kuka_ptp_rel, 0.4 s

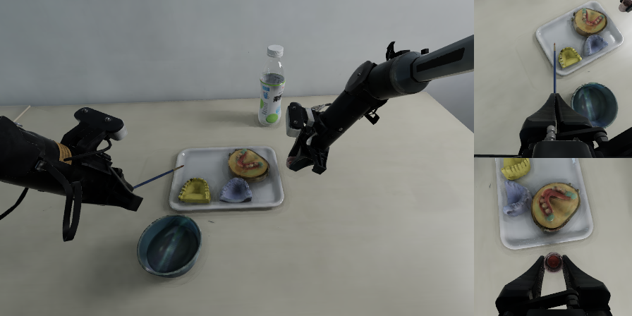R joints 7 121 -76 35 50 -99, 393 -156 49, 6 45 -89, 99 -13 1, 30. L joints -26 74 -38 -1 33 3, 250 174 138, 42 -19 -89, -49 -87 -4, 3. Camera -7 -18 464, 71 0 -71, -2 -100 -2

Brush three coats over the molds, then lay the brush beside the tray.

R: PTP_REL {A1 -0.17, A2 2.32, A3 1.59, A4 1.97, A5 -4.05, A6 -3.00}
R: GRIP(19.6)
L: PTP_REL {A1 9.86, A2 20.23, A3 9.14, A4 3.99, A5 -42.23, A6 -5.46}
L: GRIP(0.0)
